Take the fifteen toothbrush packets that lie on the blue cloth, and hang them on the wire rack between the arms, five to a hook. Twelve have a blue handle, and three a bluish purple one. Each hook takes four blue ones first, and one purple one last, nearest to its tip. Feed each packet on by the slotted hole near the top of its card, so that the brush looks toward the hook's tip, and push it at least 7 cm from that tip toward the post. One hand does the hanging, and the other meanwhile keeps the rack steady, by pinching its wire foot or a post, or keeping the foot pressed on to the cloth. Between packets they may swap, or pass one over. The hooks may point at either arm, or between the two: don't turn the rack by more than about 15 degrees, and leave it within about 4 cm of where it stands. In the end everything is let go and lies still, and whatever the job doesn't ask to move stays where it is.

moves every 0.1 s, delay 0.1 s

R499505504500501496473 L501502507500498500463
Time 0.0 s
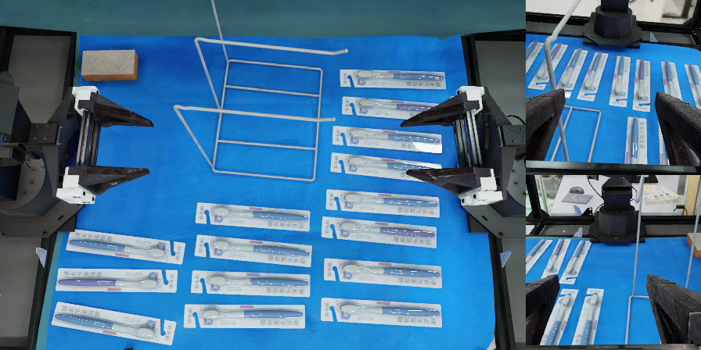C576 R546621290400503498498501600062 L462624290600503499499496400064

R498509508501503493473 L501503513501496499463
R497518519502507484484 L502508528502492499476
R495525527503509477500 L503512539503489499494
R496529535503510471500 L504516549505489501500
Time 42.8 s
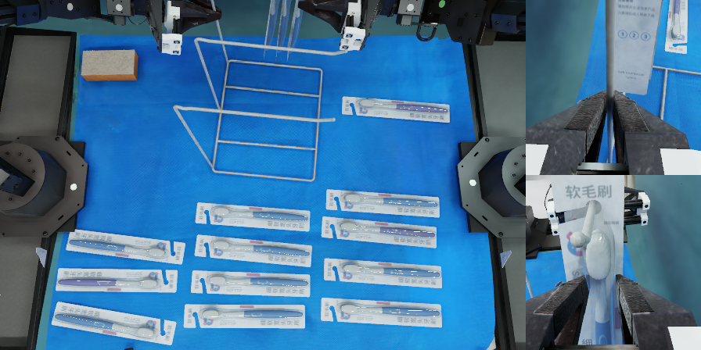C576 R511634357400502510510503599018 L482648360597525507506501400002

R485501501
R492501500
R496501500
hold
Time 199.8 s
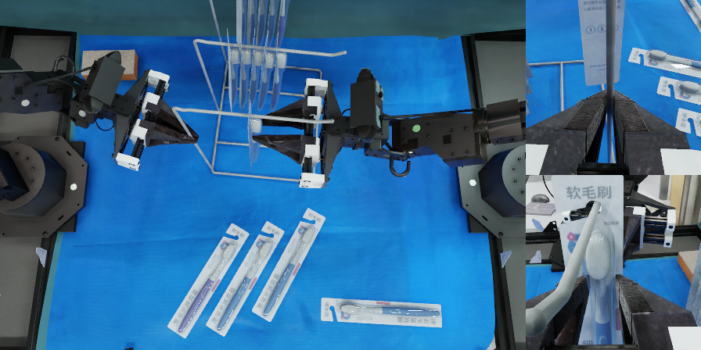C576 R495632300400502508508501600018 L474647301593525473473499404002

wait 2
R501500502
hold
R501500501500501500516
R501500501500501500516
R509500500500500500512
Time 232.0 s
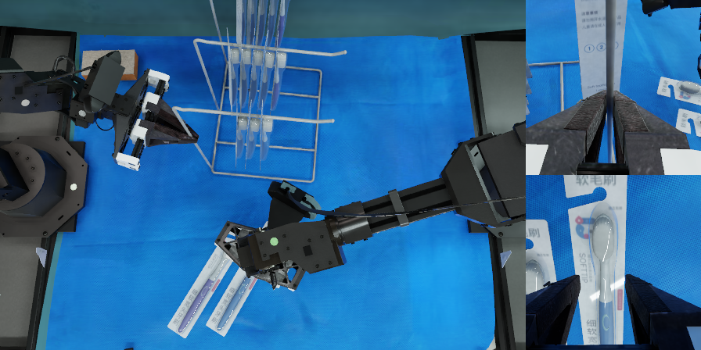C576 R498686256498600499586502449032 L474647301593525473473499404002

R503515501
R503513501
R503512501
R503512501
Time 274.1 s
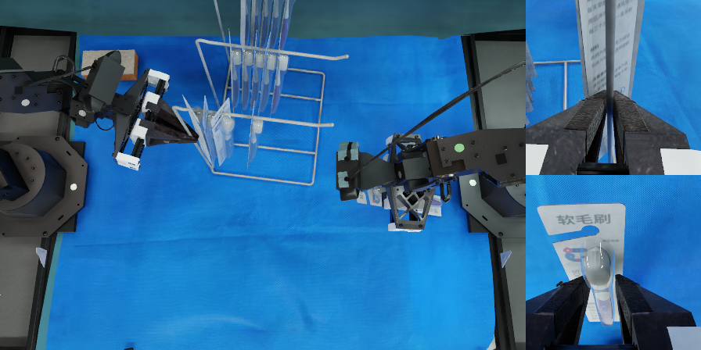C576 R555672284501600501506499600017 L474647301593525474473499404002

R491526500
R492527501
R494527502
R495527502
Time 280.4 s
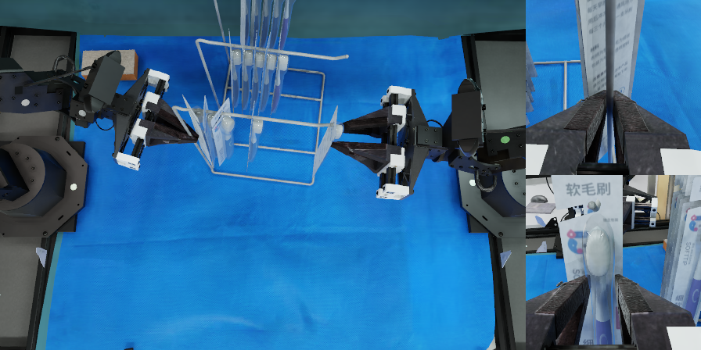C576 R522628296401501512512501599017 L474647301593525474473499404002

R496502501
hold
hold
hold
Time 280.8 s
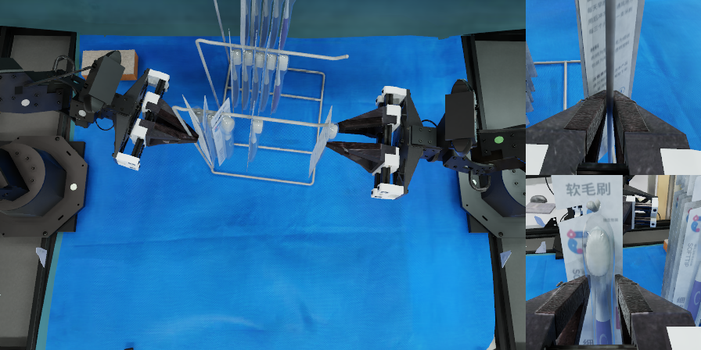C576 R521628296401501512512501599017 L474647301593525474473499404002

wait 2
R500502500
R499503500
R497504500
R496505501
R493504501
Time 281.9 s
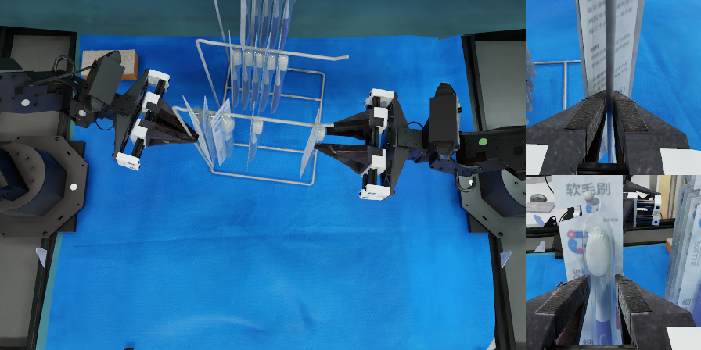C576 R516631296401501512512501599017 L474647301593525474473499404002

R479500504
R475500506
R472501506
R473501506
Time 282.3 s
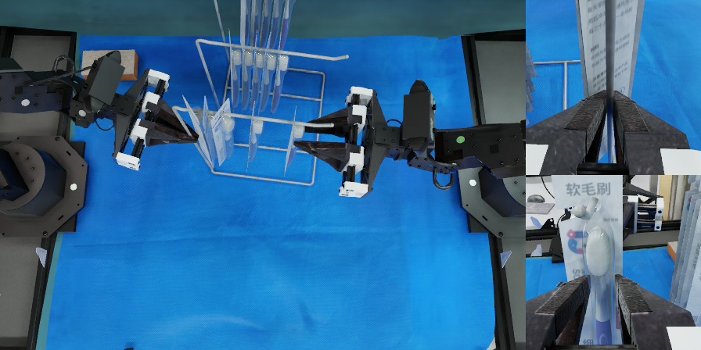C576 R508632298401501512512501599017 L474647301593525474473499404002

R475500505
R481500504
R486500503
R492500502
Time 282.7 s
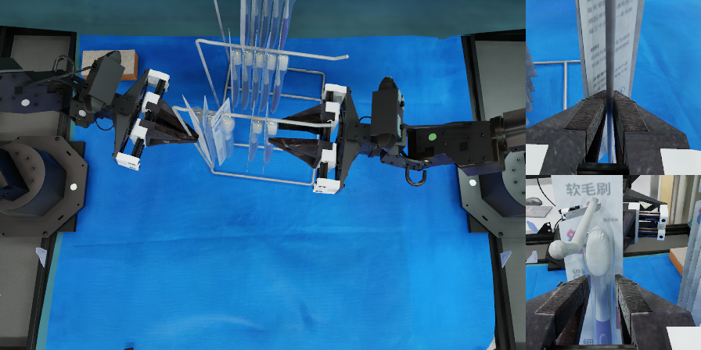C576 R500632299401500512512501599017 L474647301593525474473499404002

R497500502
hold
hold
hold
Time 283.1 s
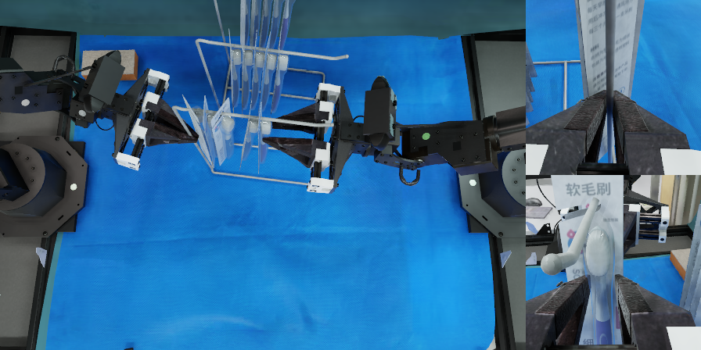C576 R499632299401500512512501599017 L474647301593525474473499404002

hold
hold
R501500500500500500517
R502499500500500500517
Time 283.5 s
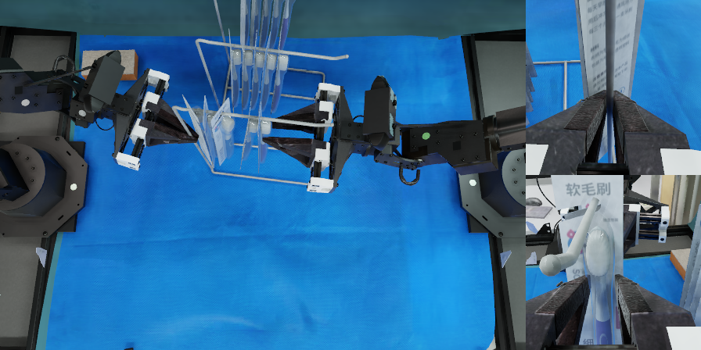C576 R499632299401501512512501599020 L474647301593525474473499404002

R511501499500500500512
R519502498
R531504496
R539506494
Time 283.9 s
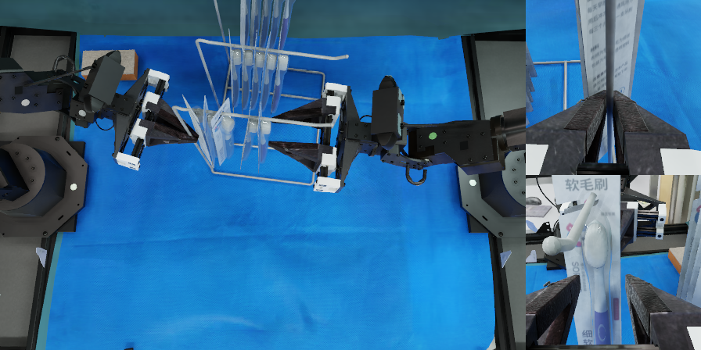C576 R504632299401501513513501599032 L474647301593525474473499404002

R543507493 L500500500500500500514
R544508490 L500501499500500500508
R538508491 L500501500500500501511
R532509492 L499502500501501501505
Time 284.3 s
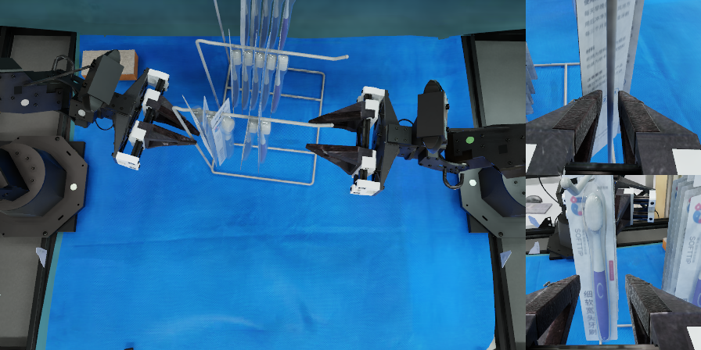C576 R518633298401500513513503599032 L474646301593524474473499404012

R520508494 L499503500500500501510
R510507496 L500502500500500501507
R504507496
R503506496 L500502500
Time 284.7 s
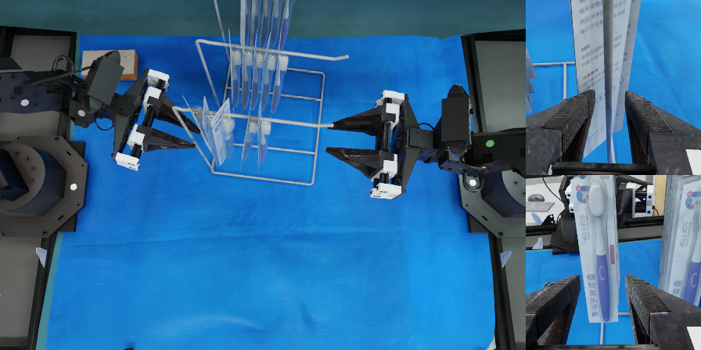C576 R523634297401499513513503599032 L474647301593525473473499404021

R503506496
R503506496
R502504497
R501502498
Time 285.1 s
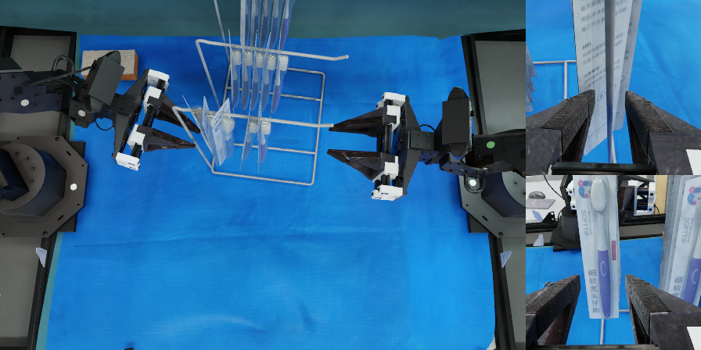C576 R523635297401500512512502599032 L474647301593526474473499404021

hold
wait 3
L501500499
L502501499
L504501499500500500505
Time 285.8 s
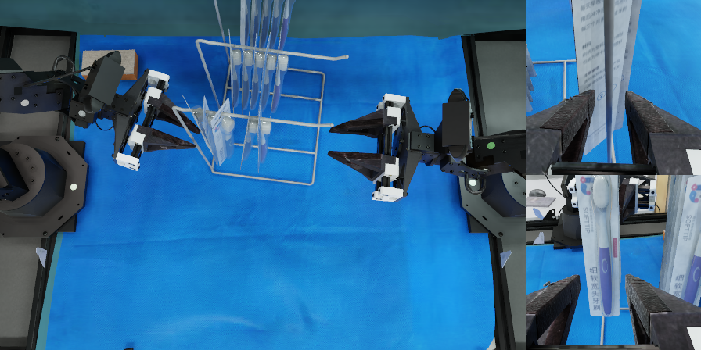C576 R524635296401500512512501599032 L474647301593526473473499404021

L505501499500500500505
L507501499
L507502500
L507501500
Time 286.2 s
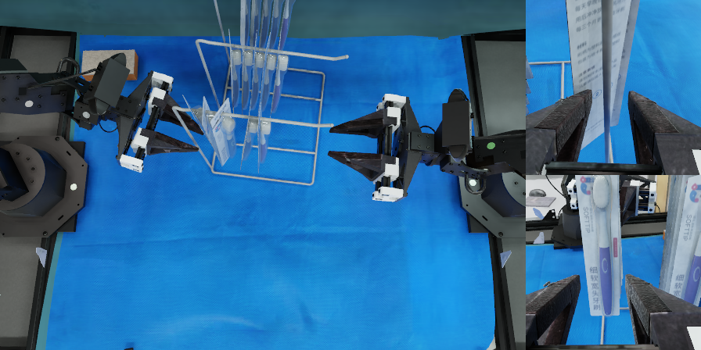C576 R524635296401500512512501599032 L476648300593526473473498404025

L506501500
L506501499
L506501500
L504500500
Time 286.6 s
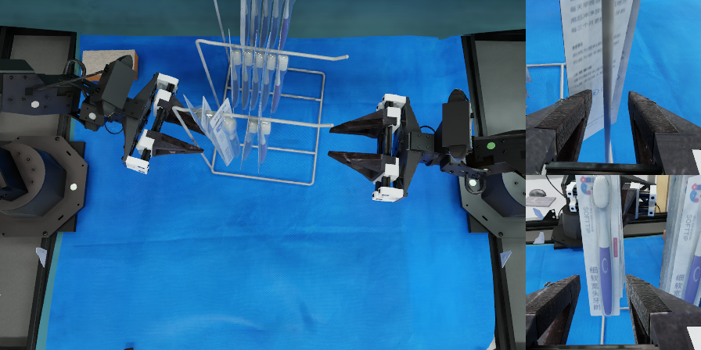C576 R524635296401500512512501599032 L478648300593526473473498404025

hold
hold
hold
hold
hold
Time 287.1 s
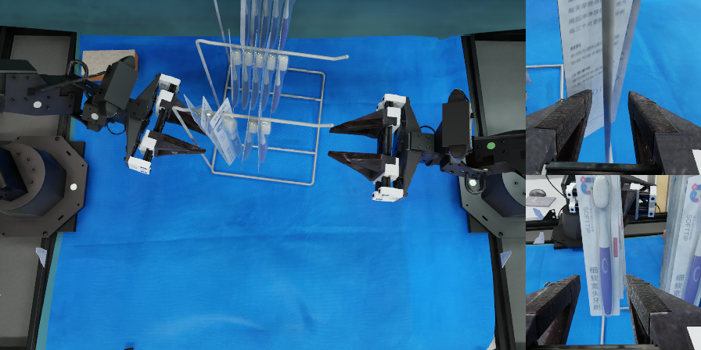C576 R524635296401500512512501599032 L478648300593526473473498404025

hold
hold
L498500500
L496500501
L493499502
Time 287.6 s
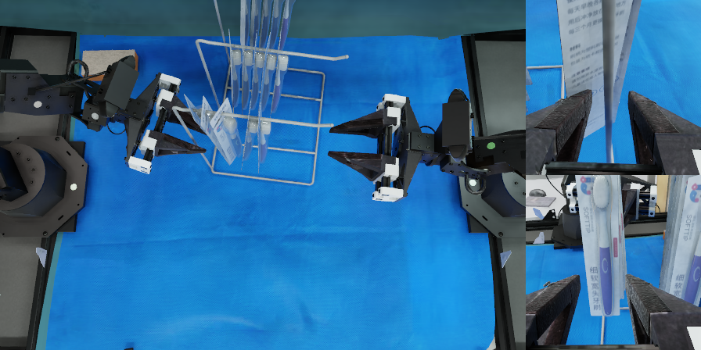C576 R524635296401500512512501599032 L478648299593526473472499404025

L491497503
L489498504
L488499503
L487499503
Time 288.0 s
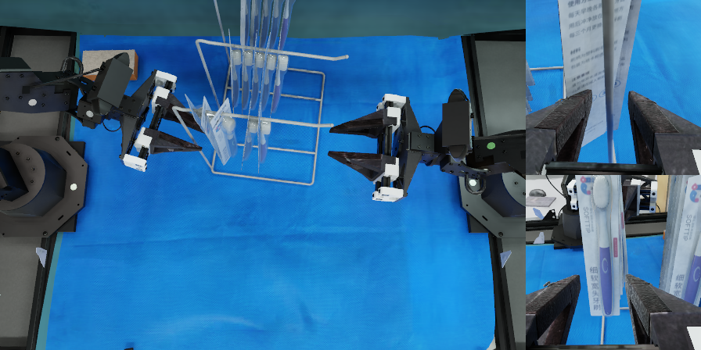C576 R524635296401500512512501599032 L476646300593525473472500404025

L486499503
L484500503
L482500504
L477498505
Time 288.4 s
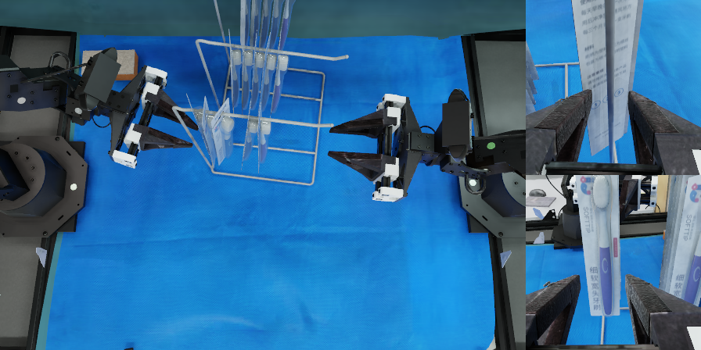C576 R524635296401500512512501599032 L472645302593525473472500404025

L473498506
L470497507
L469497507
L474499506
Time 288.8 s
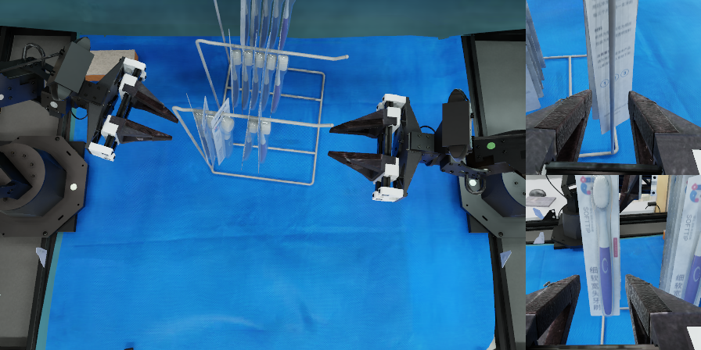C576 R524635296401500512512501599032 L463642304593525473472500404025

L479501504
L488503500
L493504499
L497505499
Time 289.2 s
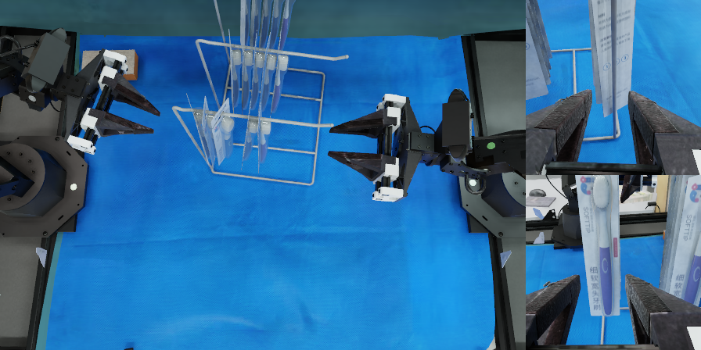C576 R524635296401500512512501599032 L459641305593525473472501404025

L497505499
L497505499
L498504499
L498503500
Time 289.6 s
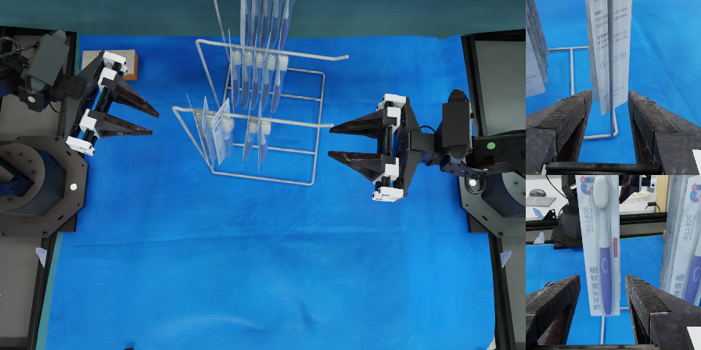C576 R524635296401500512512501599032 L458642305593525473472500404025

L499503500
hold
hold
hold
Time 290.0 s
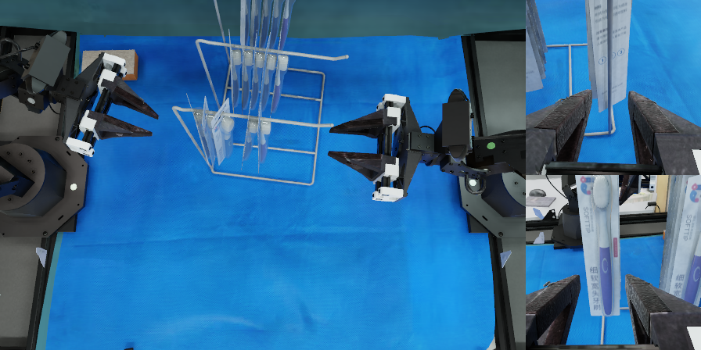C576 R524635296401500512512501599032 L458642305593525473472499404025

hold
hold
hold
hold
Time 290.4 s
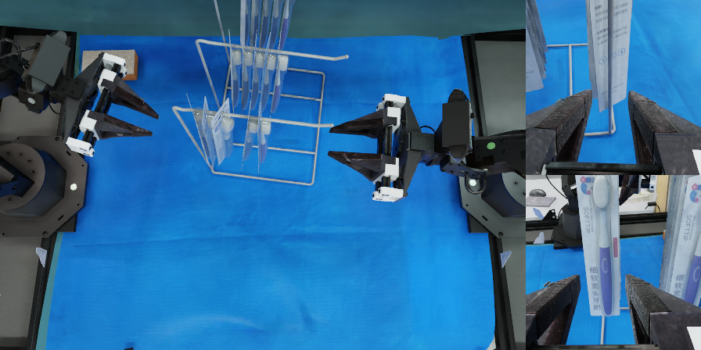C576 R524635296401500512512501599032 L458642305593525473472499404025

hold
hold
hold
hold
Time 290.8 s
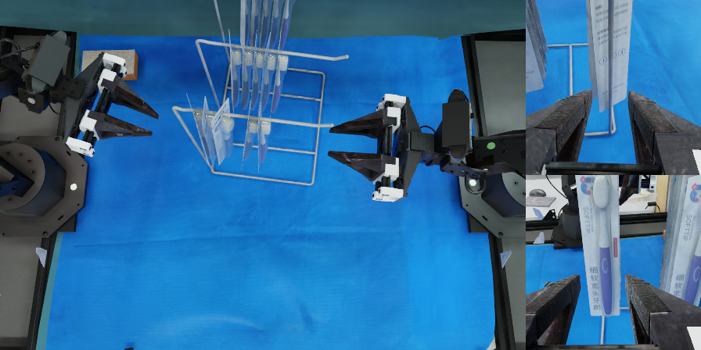C576 R524635296401500512512501599032 L458642305593525473472499404025

hold
hold
hold
hold
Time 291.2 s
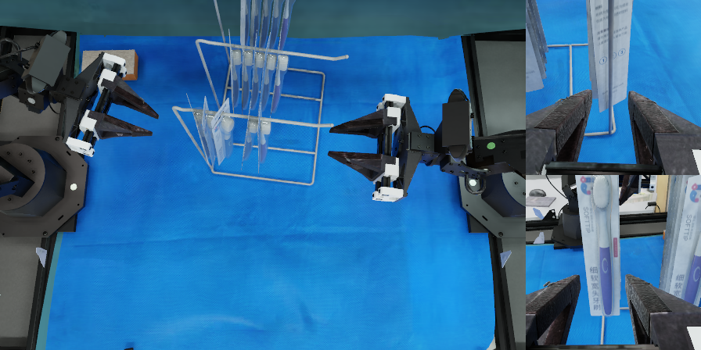C576 R524635296401500512512501599032 L458642305593525473472499404025

done
